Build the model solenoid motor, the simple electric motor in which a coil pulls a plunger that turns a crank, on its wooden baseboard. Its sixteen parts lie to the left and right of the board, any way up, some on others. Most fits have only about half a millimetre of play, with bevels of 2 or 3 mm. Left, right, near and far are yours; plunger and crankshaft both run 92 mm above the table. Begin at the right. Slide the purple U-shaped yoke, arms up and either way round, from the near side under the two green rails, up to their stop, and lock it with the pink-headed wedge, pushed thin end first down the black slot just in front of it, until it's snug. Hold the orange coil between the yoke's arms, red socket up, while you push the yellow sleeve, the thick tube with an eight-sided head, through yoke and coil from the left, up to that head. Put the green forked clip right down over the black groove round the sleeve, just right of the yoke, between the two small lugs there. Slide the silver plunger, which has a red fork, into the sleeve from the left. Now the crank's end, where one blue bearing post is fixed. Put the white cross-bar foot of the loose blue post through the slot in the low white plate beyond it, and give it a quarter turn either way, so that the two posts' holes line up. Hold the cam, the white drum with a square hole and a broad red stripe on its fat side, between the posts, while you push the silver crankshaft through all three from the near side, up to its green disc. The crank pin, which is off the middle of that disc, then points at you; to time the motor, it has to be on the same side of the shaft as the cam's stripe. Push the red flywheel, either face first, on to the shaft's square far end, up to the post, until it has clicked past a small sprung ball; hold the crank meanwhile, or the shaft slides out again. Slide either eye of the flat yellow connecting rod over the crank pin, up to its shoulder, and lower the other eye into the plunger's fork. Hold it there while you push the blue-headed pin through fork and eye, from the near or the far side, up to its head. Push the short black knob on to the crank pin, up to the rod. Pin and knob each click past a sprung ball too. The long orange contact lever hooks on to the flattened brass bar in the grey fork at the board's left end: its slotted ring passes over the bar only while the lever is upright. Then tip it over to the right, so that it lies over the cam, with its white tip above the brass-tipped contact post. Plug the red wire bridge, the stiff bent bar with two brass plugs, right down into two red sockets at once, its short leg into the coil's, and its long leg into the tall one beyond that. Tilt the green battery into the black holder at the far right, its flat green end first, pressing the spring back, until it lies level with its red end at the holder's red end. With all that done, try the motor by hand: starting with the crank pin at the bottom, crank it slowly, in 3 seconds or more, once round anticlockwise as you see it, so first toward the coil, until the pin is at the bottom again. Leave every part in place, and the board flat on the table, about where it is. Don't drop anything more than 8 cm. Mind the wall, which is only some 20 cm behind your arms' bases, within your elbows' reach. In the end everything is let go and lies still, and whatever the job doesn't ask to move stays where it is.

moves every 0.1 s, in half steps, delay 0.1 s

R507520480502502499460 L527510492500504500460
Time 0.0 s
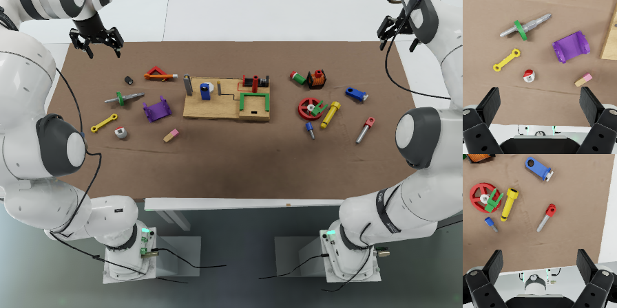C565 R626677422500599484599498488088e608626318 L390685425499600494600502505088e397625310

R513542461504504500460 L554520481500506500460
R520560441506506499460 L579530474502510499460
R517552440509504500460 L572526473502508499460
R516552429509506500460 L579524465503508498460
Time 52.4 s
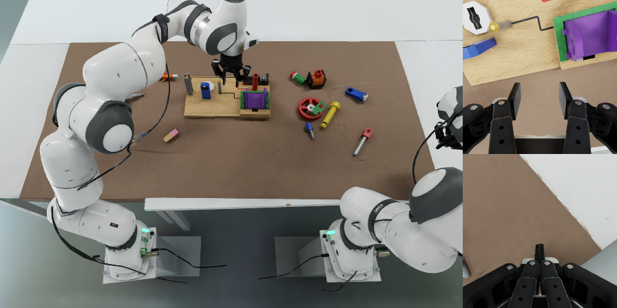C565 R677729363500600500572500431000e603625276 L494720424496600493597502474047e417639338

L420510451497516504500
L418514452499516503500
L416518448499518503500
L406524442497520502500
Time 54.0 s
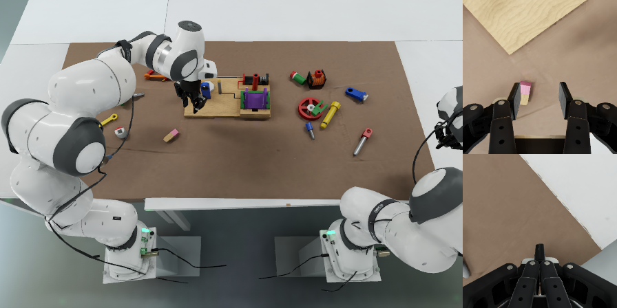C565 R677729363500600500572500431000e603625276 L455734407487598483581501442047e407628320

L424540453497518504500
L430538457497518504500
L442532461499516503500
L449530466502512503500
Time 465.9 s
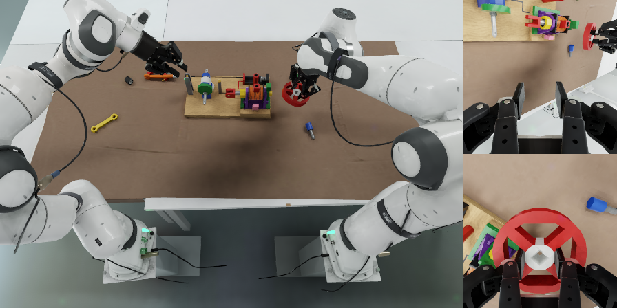C565 R555727419478598496557509418039e603625313 L457685410565576498576435505039e378625297

R437442489498512513490 L519514453509512488500
R432444490498512513490 L518518467509508491500
R428444490497514515490 L521522479510504492500
R417442487495516516490 L524528486509502495500
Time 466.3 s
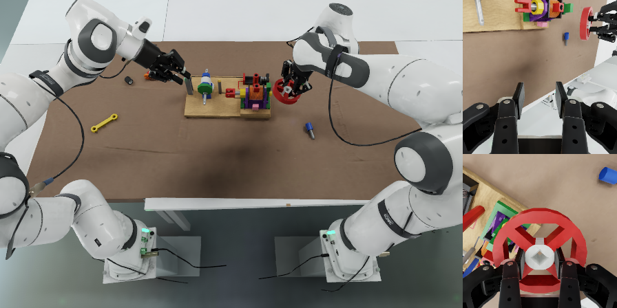C565 R545720417472596496553512416039e603624311 L460686404569572494572431499039e375626294

R432450490496514514490 L520524491510500497500
R429450487498512513490 L519524494508500498500
R424450487496514514490 L517522497508498498500
R414448486495514516490 L518524499508498498500
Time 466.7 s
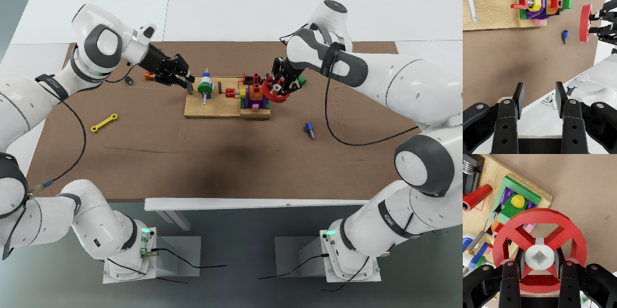C565 R534715415466594496548514413039e603624311 L463689402570571493571430498039e375626295

R430454489498512513490 L513522499509498500500
R428458490499514514490 L508518502509498500500
R423460493498516517490 L504514503507498501500
R411460492499516519490 L502512503507498501500
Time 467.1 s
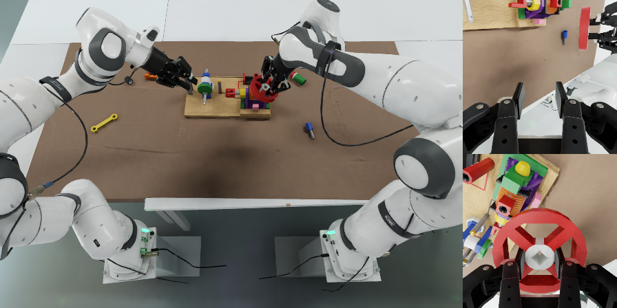C565 R523710412459591495544514411039e602624310 L465691402570571494571430498039e375626295

R426466495499514514490 L500510504507500501500
R422468495499516514490 L500510504507500501500
R416472497498516517490 L501510502506500499500
R407472497497518520490 L500508500
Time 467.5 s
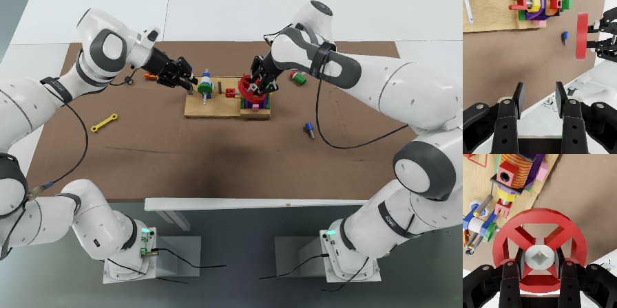C565 R512706409452588496538516409039e601624310 L465691402570571495571430497039e375626295

R422480500499516514490 L497504499
R419490502497516515490 L495500498
R412498503496518518490 L495496498
R407502501496518518490 L495494498
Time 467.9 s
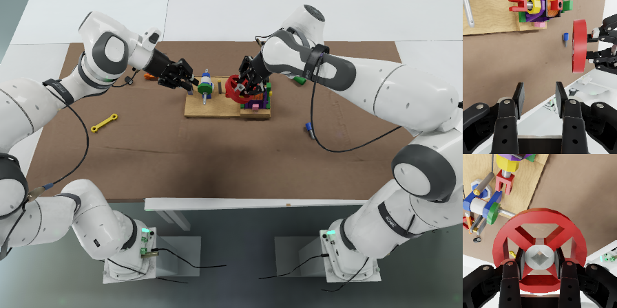C565 R500703406445583497532518407039e599624310 L465693402570571496571430496039e375626295

R421504503497518515490 L496496497
R430510502497516515490 L498498497
R441512505497516515490
R451514507497516515490
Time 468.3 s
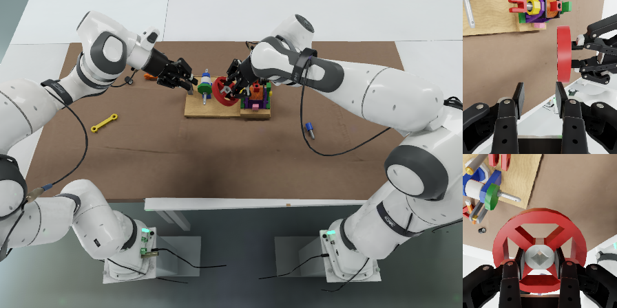C565 R488704405438578499524518405039e596625311 L465692402570571497571430496039e375626294

R458514507500514512490
R465510508501510511490
R470508508502508508490
R473504508502506508490
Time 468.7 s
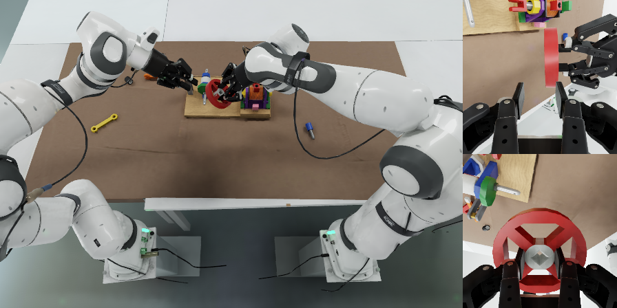C565 R483707404434575500518516403039e594625312 L465692402570571496571429496039e375626294

R474504507504506507490
R474506507505506509490
R474506507505506509490
R480506509504504507490
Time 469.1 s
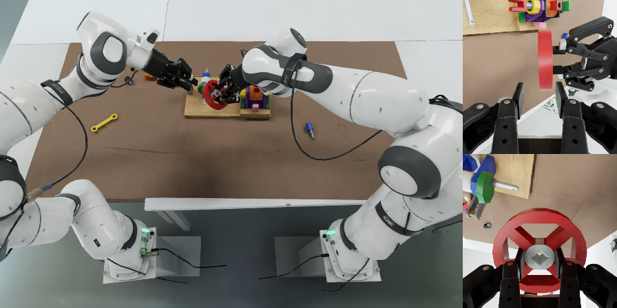C565 R480708404431573501515516402039e593626312 L465692402570571496571429496039e375626294

R485502511505502504490
R491500512
R491496512
R491496512
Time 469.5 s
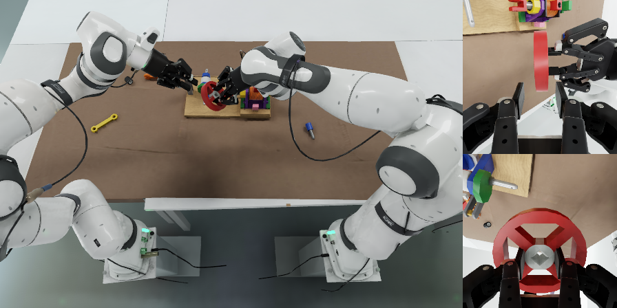C565 R479709403430572502514516402039e592626312 L465692402570571496571429496039e375626294

R491496512
R492498511
R493500508
R497500506
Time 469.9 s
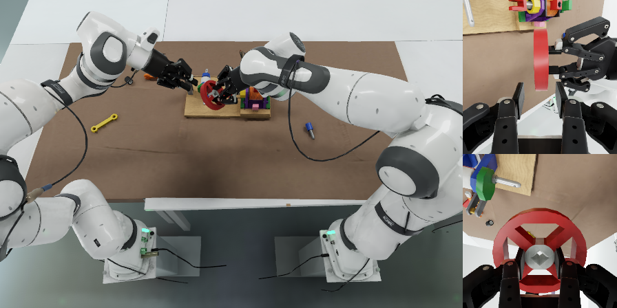C565 R478708404430571503513518402039e592626312 L465692402570571496571429496039e375626294

R498498505
R498496505
R497496504
hold
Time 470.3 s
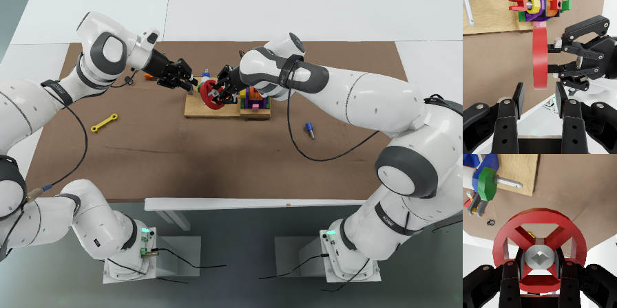C565 R478708405430571504513518403039e591626313 L465692402570571496571429496039e375626294

hold
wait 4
L514512501
L526524502
L527526503
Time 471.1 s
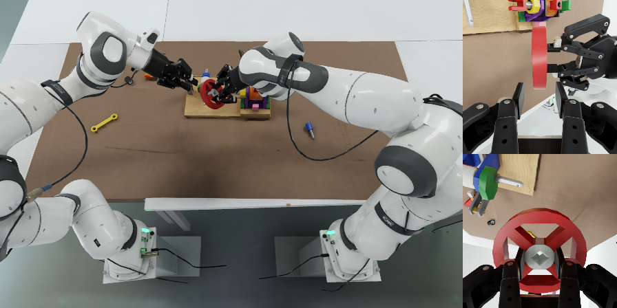C565 R478708405430571504513519403039e591626313 L465692402571571496570429496039e375626294

L532534505
L533538509
L534538511
L528534509
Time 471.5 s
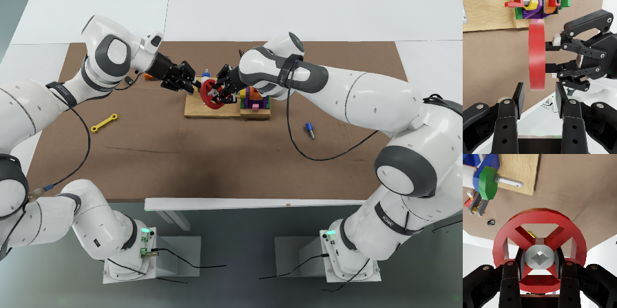C565 R478708405430571504513518403039e591626313 L467694401571570495570429496039e376626295

L525530511
L524528510
L524528510
L525530509
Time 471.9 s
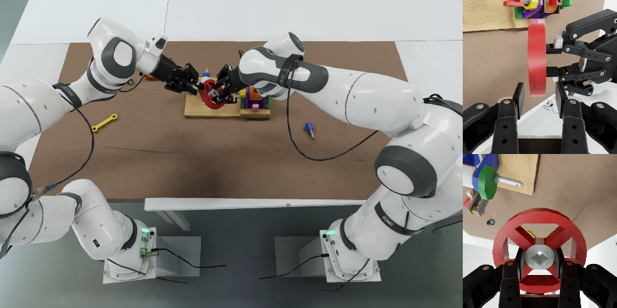C565 R478708405429571504513518403039e591626313 L470697401571570495570429496039e377625296

L526532510
L522528511
L517524511505498504500
L515520510505498504500
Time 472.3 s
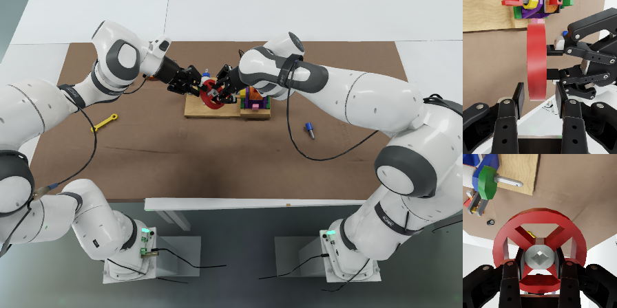C565 R478708405429571504513518403039e591626313 L472698401571570495570429496039e378625297

L512516509
L509516509
L509516509
L508516507
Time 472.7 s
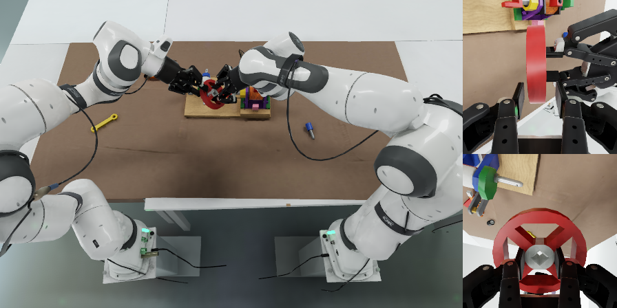C565 R478708405429571504513518403039e591626313 L473699401571571496570429495039e379625297

L507512505
L503506505
L499502503
L497498502
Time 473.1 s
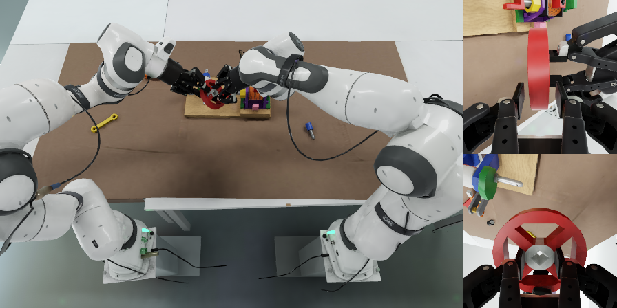C565 R478708405429571504513518403039e591626313 L474701402570572497571430495039e380625298

L498496501
L498496501
L498496501499500498462
L498496501499500498462
L498496501499500498463
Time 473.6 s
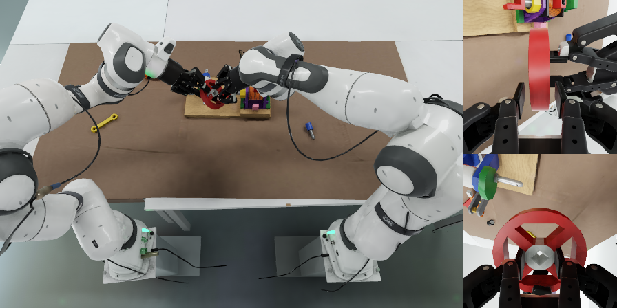C565 R478708405429571504513518403039e591626313 L474701402570572497571430495030e380625298

L498496501500500500479
L498496501500500500479
L498496501500500500479
L498496501
L498496501
hold
hold
hold
hold
hold
hold
hold
hold
hold
hold
R502502499
R502502499
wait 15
R502502499500500500514
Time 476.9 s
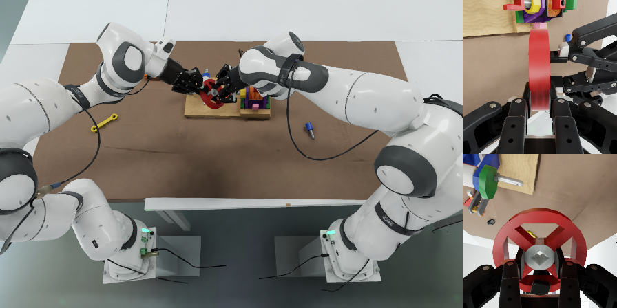C565 R478708405429571504513518403039e591626313 L474701402570571497571430495021e380625298

R502502499500500500514
R502502499500500500514
R502502499500500500508
hold
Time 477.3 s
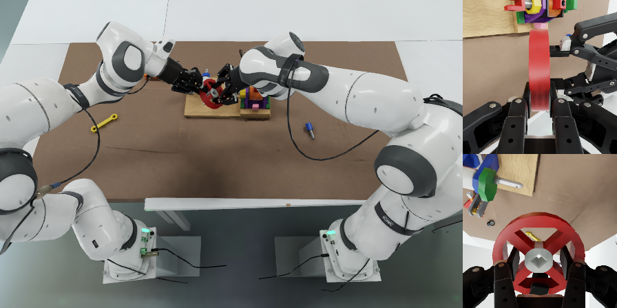C565 R478708405430571504513518402053e591626313 L473701402569572497572430495021e380625298

R496496497 L503500496
R496496497 L503500496
R496496497 L503500496
R496496497 L503500496
R496496497 L503500496
R496496497 L503500496
R514478497 L503500496
R532460496 L503500496
R550446495 L503500496
R567438497 L503502496
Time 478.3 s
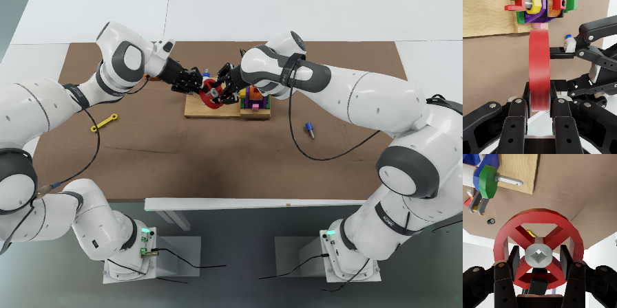C565 R479706404429570503513518403052e593625312 L473701402570572497572430495021e380625298

R577438498 L503502496
R579442497 L503502496
R559462499499502494500 L503502496
R539484501499502494500 L503502496
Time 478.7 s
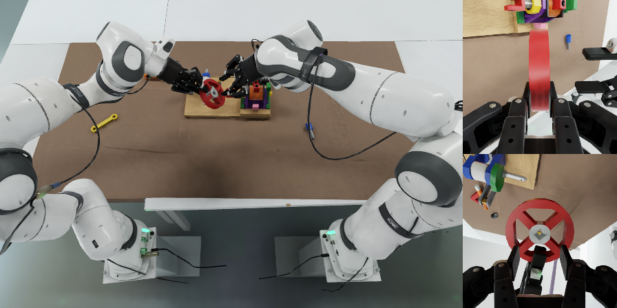C565 R487696404428569503514519403052e600624307 L473701402570572497572430495021e380625298

R523500503499502494500
R515510506499504494500
R511512508499504494500
R512510509499504494500
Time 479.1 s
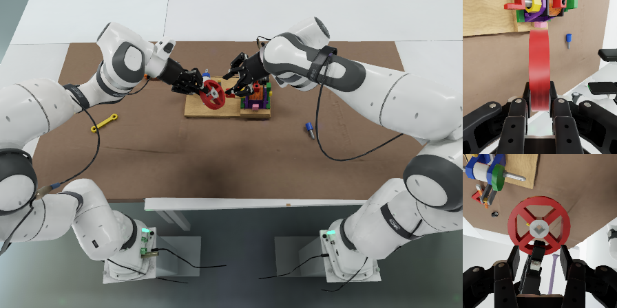C565 R490694403428569503514519403052e603623305 L473701402569572497572430495021e380625298

R509506509
R507502508
R503500505
R500500504
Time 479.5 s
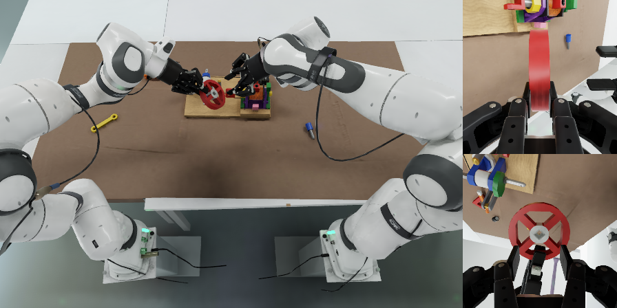C565 R491695404429571504513518402052e603623306 L474701402570572497571430495021e379625298

hold
hold
R497498502
R497498502
R497498502
R497498502
R497498502
R497498502
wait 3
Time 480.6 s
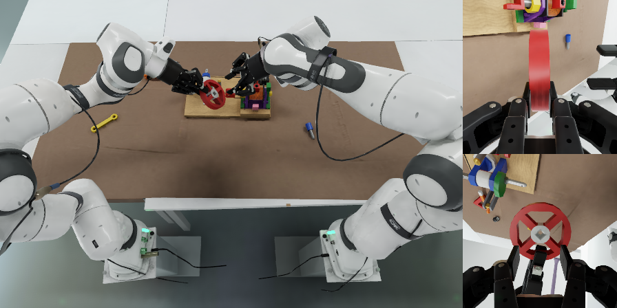C565 R491695404429571504513518402052e603623306 L474701402570571497571430495021e379625298

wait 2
L499476519512508505490
L497452536524518510490
L497452536524518510490
L493444550528524514490
L490446556531528519490
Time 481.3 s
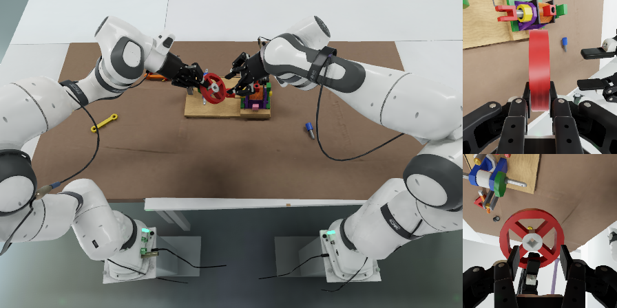C565 R491694404429571504513518402052e603623306 L474695405569572500571431486021e380625298

L490448572535534522490
L491452587537538525490
L492468601536540528490
L492482612535542531490
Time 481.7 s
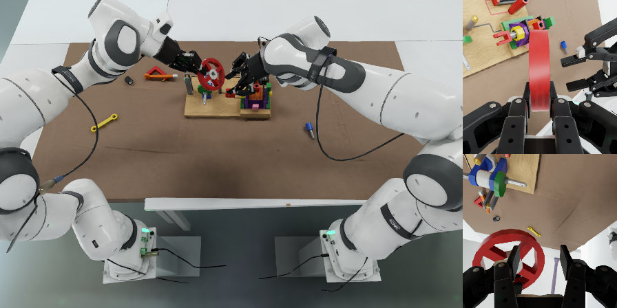C565 R491694404429571504513518402052e603623306 L473685412567574504570439464021e382625300

L494496620534542532490
L494504625534544532490
L493516627531544531490
L495524626530546529490
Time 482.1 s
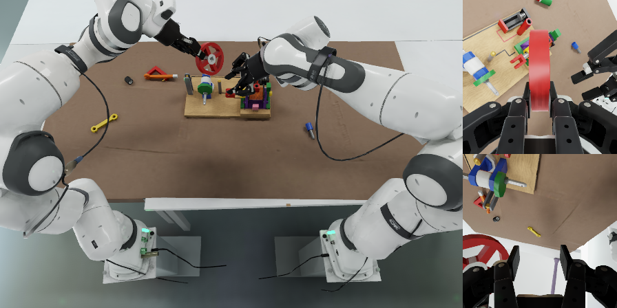C565 R491695404430571504513518402052e603623306 L471681425561579506566454441021e391625308

L500524598520534523490
L501532596519534522490
L496540596518536520490
L491536583516532516490
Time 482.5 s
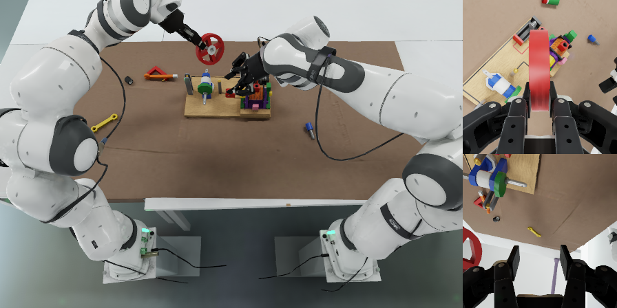C565 R491695404430571504513518402052e603623306 L471683438555583506557467425021e403627317

L485548588516532516490
L485558588516536516490
L488554578513532516490
L486566578513534516490
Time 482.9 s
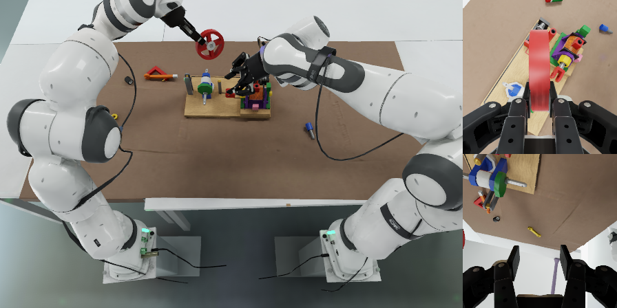C565 R491695404430571504513518402052e603623306 L470688448553584506546477414021e411631326

L488576578514536513490
L489576570513536511490
L486588565513536511490
L484596562512536509490
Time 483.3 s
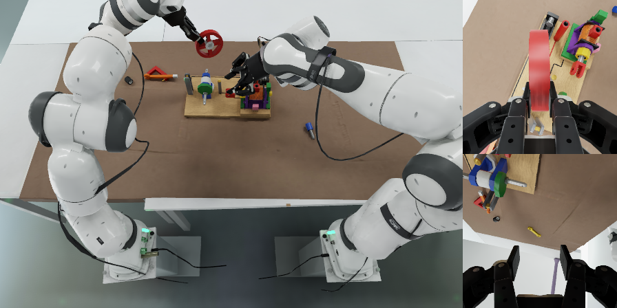C565 R491695404430571504513518402052e603623306 L468696457551586505533486407021e417637334

L485596554511536508490e516558574
L483602548511536508490e511554569
L480606543512536505490
L481600540512532505490
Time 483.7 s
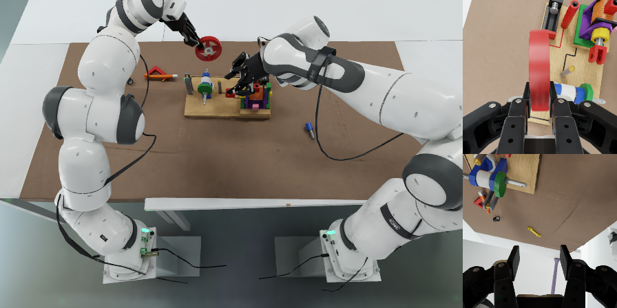C565 R491695404430571504513518402052e603623306 L465708463551586502517493402021e418642341

L482602533511528503490
L483602528511526503490
R496508505507488492500 L487596514506520503490
R490514510514476483500 L489592501504514503490
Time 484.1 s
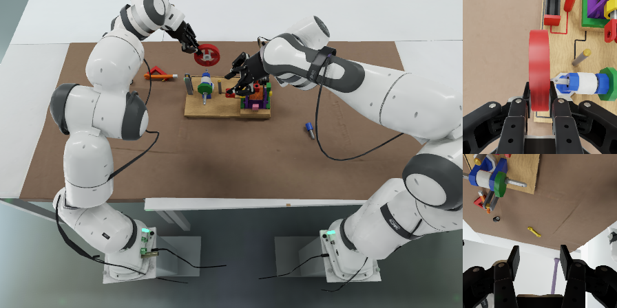C565 R491695404430571504513518403052e602624306 L463720466551586501504499400021e419646346

R481520515519464476530 L492582490501510502490
R473524522521458472530 L494572485499506503490
R467528527523456471528 L493554488
R465532531524454473514 L495540491
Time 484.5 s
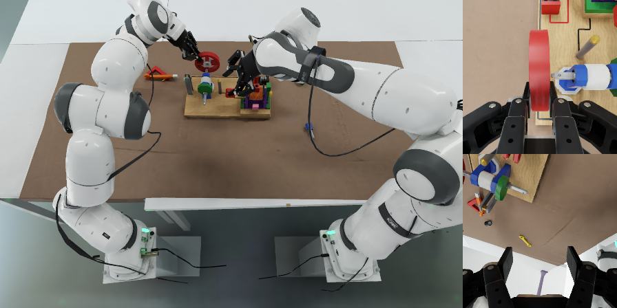C565 R490697406439579502529524407075e598624309 L462729465550586501500501400021e420647347

R463536532524452473500 L496528493
R461536533523452471500 L495524496
R460536536523452471500 L497522495
R459536537523454471500 L497522495
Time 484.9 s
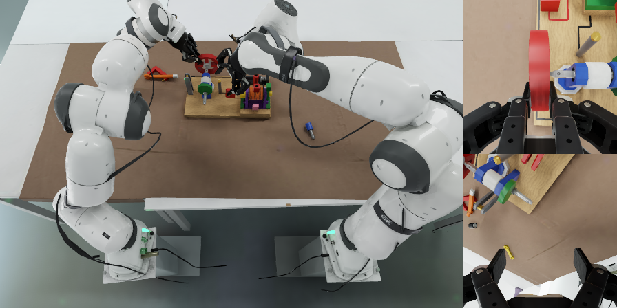C565 R486702410452587500551529419082e589627316 L462730465550587501500500400021e420647347

R459538537521452472500 L498520497
R460540539521452472500 L497516499
R461542540520452470500 L499510503
R461542540520452470500 L498508505
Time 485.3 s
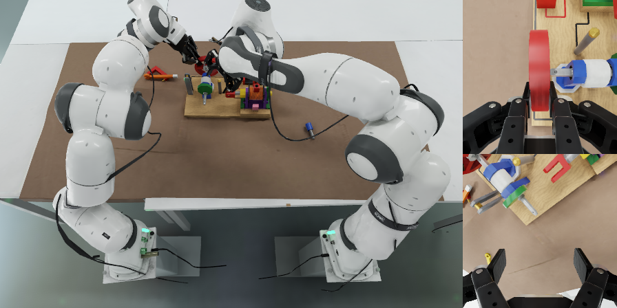C565 R480708416465594503571528435082e579632322 L462732464550587499499500400021e420647347

R461544540520454470500 L498504505
R461544540520454470500 L498502505
R465546540520454470500 L498498505
R467546539520452470500 L498498505
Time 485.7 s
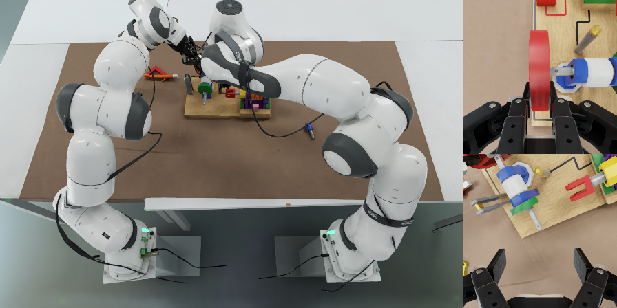C565 R474714421479597509586523454082e570639328 L462733464550587499499500400021e420648348

R471546539520452470500 L500496504
R473546538519454469500 L500498504
R478548535519454469500
R482548533519456469500
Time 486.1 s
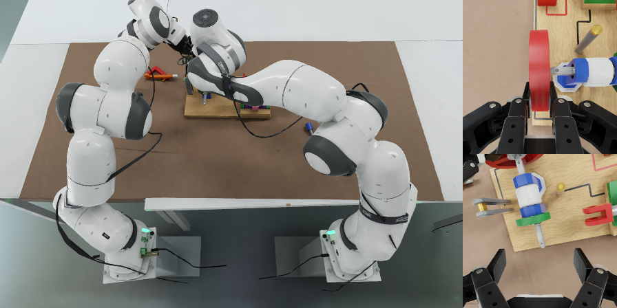C565 R470722427491598518596513476082e562646331 L462733464549587500499500400021e420648348

R489536525512466477500
R496532521508474482500
R502526520505480488500
R506524519503484489500
